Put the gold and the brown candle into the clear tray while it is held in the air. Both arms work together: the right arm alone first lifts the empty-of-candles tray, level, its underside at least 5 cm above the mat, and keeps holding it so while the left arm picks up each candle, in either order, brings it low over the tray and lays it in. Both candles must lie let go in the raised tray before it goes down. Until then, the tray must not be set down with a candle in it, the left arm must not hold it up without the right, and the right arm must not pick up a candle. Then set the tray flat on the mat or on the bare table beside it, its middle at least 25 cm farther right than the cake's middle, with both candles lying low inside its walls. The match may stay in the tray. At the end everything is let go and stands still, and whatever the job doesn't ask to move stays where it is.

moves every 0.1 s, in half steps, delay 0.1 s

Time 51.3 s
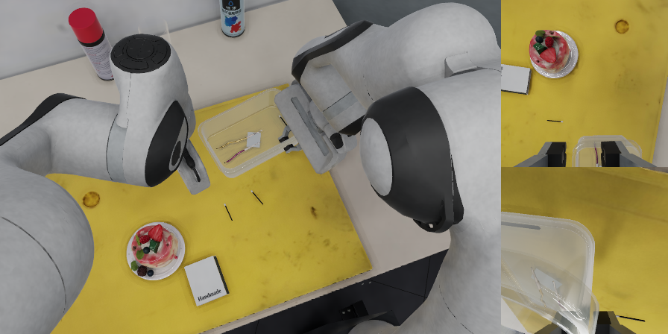C567 R520711354435574482549522416012e552578293 L468670329500600500449500586026e451564225

R495518513
R495518513
R495518513
R495518513
R495518513
R495518513
R495516511
R499514508
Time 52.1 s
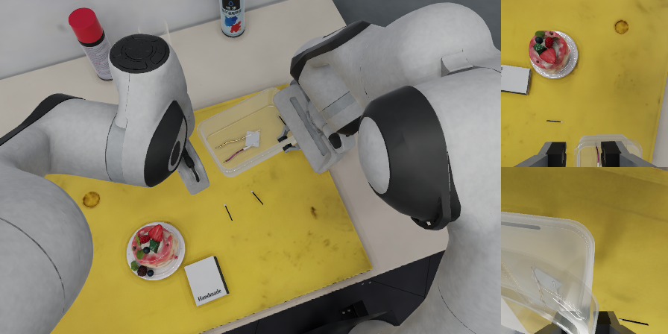C567 R519712355435574483549524416012e552578294 L468670329500600500449500586026e451564224

R502512505
R504508502
R504504502
R504504502
R504504502
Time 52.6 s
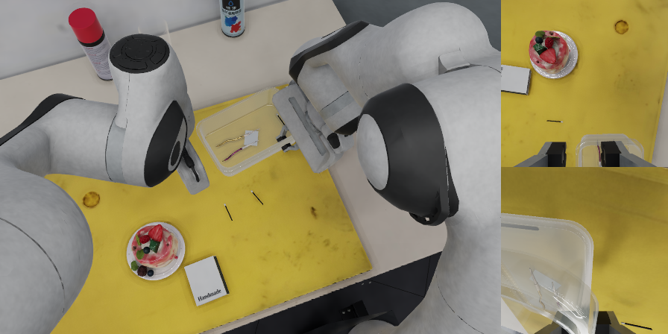C567 R519713356435574483549524416011e552579295 L468670329500600500449500586026e451564224

R504504502
R504504502
R504504502
R504504502
R504504502
R502504501
R502504501
R503504499
R502504501
R502504501501500498529
R502502501501500498529
R503502499500500500527
R500500496499500502505
R497496492
R495494491
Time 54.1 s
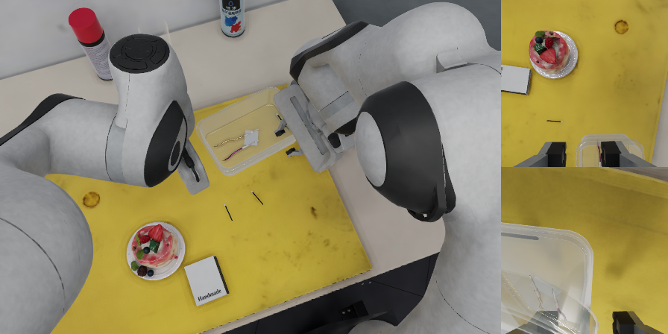C567 R520714357435575484548524416039e552580296 L468670329500600500449500586026e451564224

R495492491
R495492491
R495492491
R516464498
R538436503
R558396507
R574364505
R570344499
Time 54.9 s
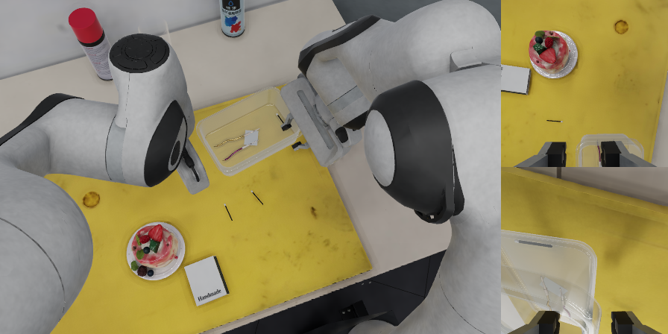C567 R524709360435575486548526416038e555578293 L468670329500600500449500586026e451564224

R562338491494498500500
R537378479492498499500
R518424468492498499500
R503464462490498498500
R500490459488496497500
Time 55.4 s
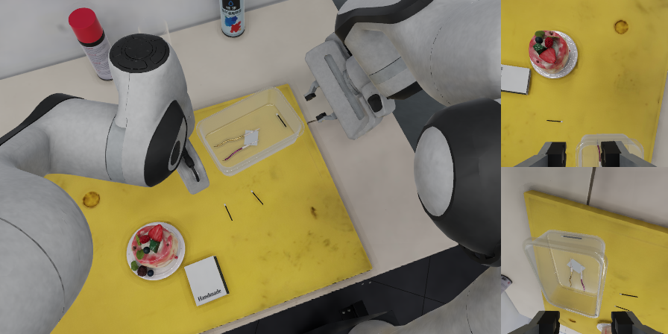C567 R534688365434574488547529417038e561570282 L468670329500600500449500586026e451564224

R499496461488496497500
R500494463488496497500
R499492467490496498500
R498490469490496498500
R498490469490496498500
R498490469490496498500
R498490469490496498500
R500490470490496498500
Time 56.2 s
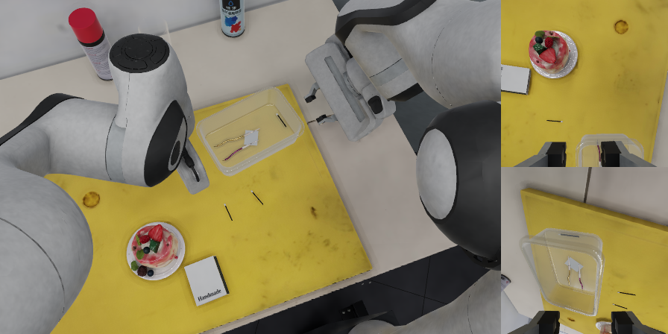C567 R534688363434574487548528417038e561570282 L468670329500600500449500586026e451564224

R500490474493498497500
R500490480
R501488483
R500490485
R499490487
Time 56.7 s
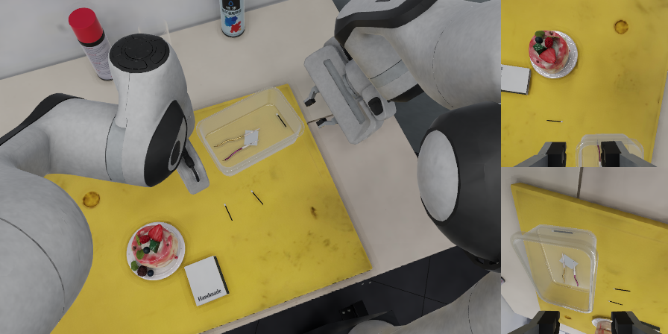C567 R533688362435574484549525416038e561569281 L468670329500600500449500586026e451564224

R501490487
R501490487
R501490487
R501490487
R501490487
R500490489
R499492491
R500496496
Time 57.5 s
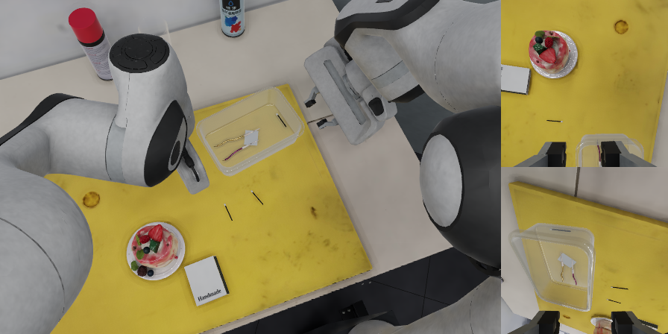C567 R534687360435574484549524416038e561569280 L468670329500600500449500586026e451564224

hold
hold
hold
hold
hold
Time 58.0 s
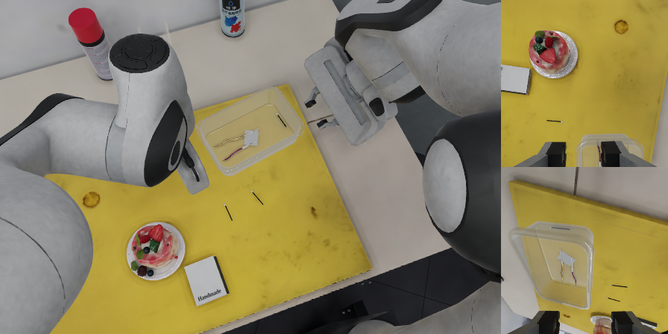C567 R533686360435574484549524416038e561568279 L468670329500600500449500586026e451564224

hold
hold
hold
hold
hold
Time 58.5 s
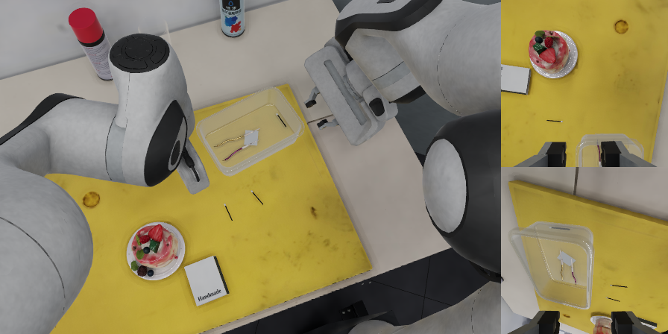C567 R533686360435574484549524416038e561568279 L468670329500600500449500586026e451564225

hold
hold
hold
hold
hold
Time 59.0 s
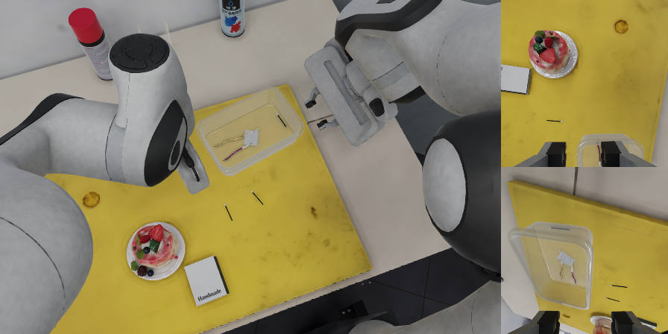C567 R534686360435574484549524416038e561568279 L468670329500600500449500586026e451564225

done
